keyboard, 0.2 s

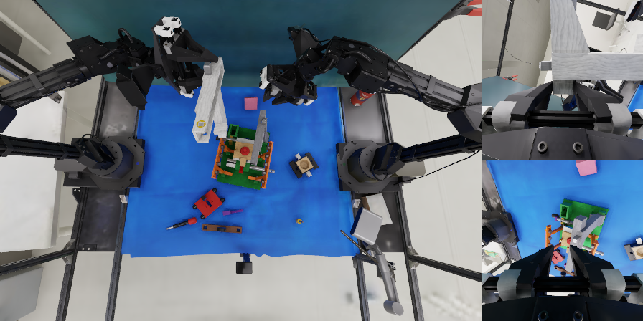R 92 517 281, -43 90 2, 90 43 -7, 25. L -48 359 262, 93 -19 -32, 9 95 -30, 30. Camera 801, 2 98 21, 100 -2 0

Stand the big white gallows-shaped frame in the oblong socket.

L> d8 f43 w29 i6 q1 j1 x30
